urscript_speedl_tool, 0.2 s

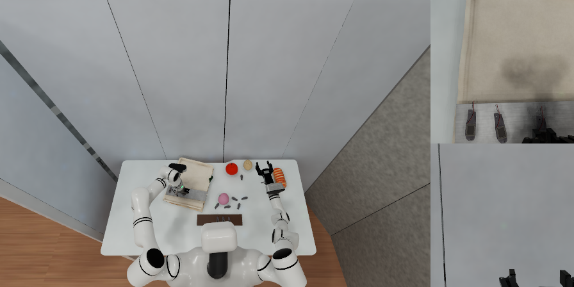R 271 1221 657, -20 -3 98, 98 9 20, 62. L -201 1326 518, 7 99 11, 98 -5 -18, 13. Camera 1403, -1 84 55, 100 1 0

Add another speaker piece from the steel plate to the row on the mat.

speedl(in_tool([0.000, 0.000, 0.000, 0.00, 0.00, 0.00]), a=5) # right
rq_move(0) # right
speedl(in_tool([-0.062, 0.123, -0.094, 0.05, 0.04, -0.15]), a=5) # left
rq_move(255) # left
